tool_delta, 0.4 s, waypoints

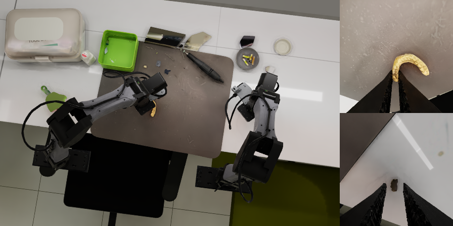R 297 1312 187, 0 100 0, 81 0 59, 35. L -110 1318 216, 0 100 0, 55 0 -84, 13. Camera 1337, 0 99 13, 100 0 0

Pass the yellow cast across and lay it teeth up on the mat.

R496501503500500500501 L500500502500499500487
